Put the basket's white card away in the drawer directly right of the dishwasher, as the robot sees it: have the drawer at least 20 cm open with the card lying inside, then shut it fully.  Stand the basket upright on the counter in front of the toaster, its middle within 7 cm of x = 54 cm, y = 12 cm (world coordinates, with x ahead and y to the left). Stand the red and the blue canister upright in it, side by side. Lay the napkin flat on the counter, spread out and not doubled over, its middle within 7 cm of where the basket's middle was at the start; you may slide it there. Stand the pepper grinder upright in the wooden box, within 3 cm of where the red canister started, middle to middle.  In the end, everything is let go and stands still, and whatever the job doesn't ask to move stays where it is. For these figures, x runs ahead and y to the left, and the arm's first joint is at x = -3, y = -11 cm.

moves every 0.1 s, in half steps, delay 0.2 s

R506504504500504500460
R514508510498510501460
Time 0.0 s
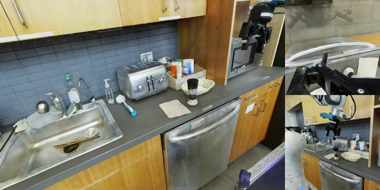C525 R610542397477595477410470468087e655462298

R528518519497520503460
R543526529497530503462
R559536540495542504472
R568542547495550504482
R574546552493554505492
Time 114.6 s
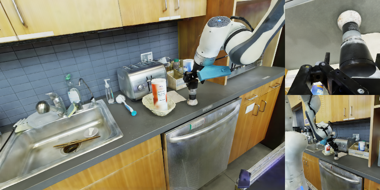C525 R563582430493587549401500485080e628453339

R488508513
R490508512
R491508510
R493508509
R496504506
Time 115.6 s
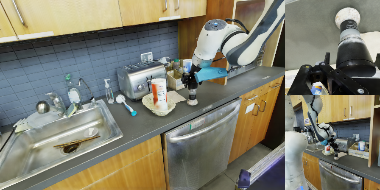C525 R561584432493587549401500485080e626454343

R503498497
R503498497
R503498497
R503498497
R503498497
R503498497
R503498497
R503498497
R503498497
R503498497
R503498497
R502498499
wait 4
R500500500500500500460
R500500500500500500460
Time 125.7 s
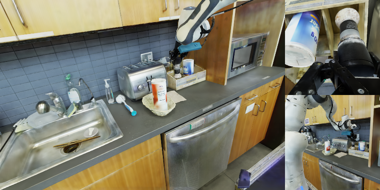C525 R554565498487588545404500471055e610468371

R494550519505502502490
R495538521505502502490
R495534521506502504490
R495532521506502504490
R495530521506502504490
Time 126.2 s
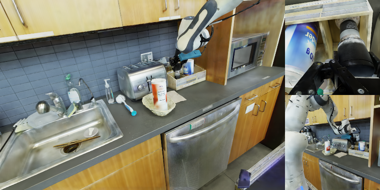C525 R553575498486588545404500471055e608471374

R495526521505502502490
R495526521505502502490
R495526521505502502490
R495526521505502502490
R495524521505504502490
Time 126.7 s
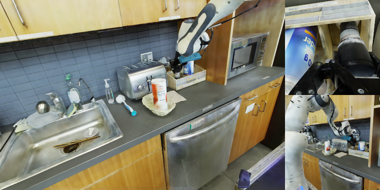C525 R553579498486588545405500470055e607472376

R495520521506504504490
R495514521506504504490
R495510521506504504490
R497508520505504502490
R497508520505504502490
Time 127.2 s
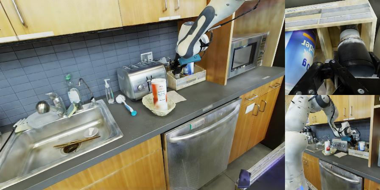C525 R553581498486588545405500470055e607473377

R498508518
R497506516
R498506511
R496506508
R497506503
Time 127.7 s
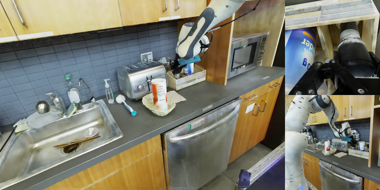C525 R553582500485587547404499472055e606474378

R497506499
R499506496
R501506496
R502506495
R502506495
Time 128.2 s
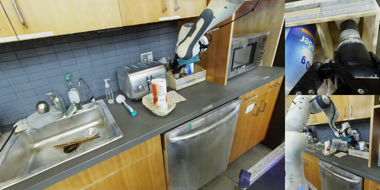C525 R552582501485586548404500472055e606475378

R501504496
R501502497
R501502497497500499515
R501502497497500499515
R501502497497500499515
R502498499500500500508
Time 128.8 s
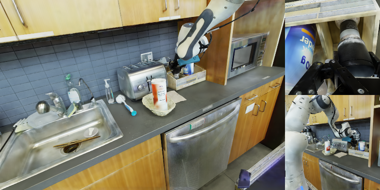C525 R552582501486586548404500472059e605475378

R500492500
R501488502
R501488502
R502490499
R504492499
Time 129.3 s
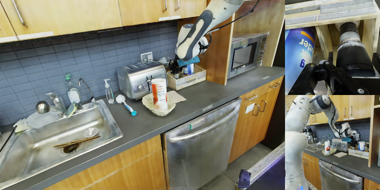C525 R552583501486587548404500472070e605475379

R503494497
R505496496
R505484490
R506476483
R511460472
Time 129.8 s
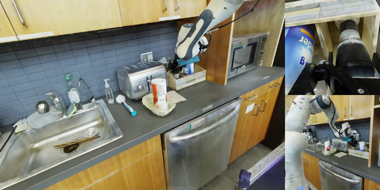C525 R552582502486586548404500472070e605475378

R513450461
R519432446
R521420435
R519420425496498499500
R518426421493498498500
